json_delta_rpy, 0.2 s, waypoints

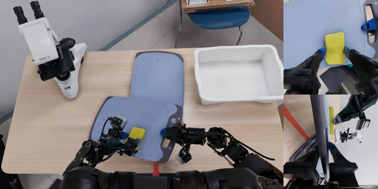R 213 -30 139, 21 89 -42, 16 39 91, 7. L 202 83 125, 37 -55 -75, -46 -81 37, 51. Camera -3 1 994, 40 5 -91, -1 -100 -6

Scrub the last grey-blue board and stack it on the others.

{"right": {"position": {"x": -0.2, "y": 1.5, "z": 2.4}, "rotation": {"roll": 0.4, "pitch": -0.3, "yaw": 0.1}, "grip": 0.00}, "left": {"position": {"x": -18.5, "y": -34.5, "z": 10.8}, "rotation": {"roll": -1.1, "pitch": 0.1, "yaw": -4.5}, "grip": 0.11}}
